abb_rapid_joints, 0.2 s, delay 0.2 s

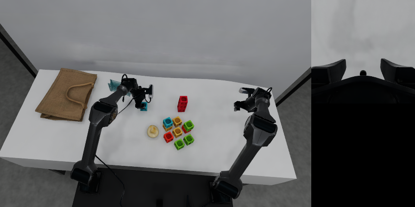R joints -29 129 -97 7 53 -25, 443 -481 131, 17 -1 -99, 4 100 0, 69. L joints -16 144 -112 -17 55 80, 478 104 71, 7 -29 -95, 100 5 5, 69. Camera -121 2 1101, 50 2 -86, 7 -100 2
T_ROB_R: MoveAbsJ [-28.8,128.9,-96.6,6.6,53.1,-25.2], vmax, fine, tool0;
T_ROB_R: g_MoveTo 69.3;
T_ROB_L: MoveAbsJ [-16.1,144.0,-111.6,-16.8,55.3,80.2], vmax, fine, tool0;
T_ROB_L: g_MoveTo 68.9;

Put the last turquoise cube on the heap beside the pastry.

T_ROB_R: g_MoveTo 70.2;
T_ROB_L: MoveAbsJ [-16.2,147.4,-113.4,-16.7,55.2,80.6], vmax, fine, tool0;
T_ROB_L: g_MoveTo 69.8;
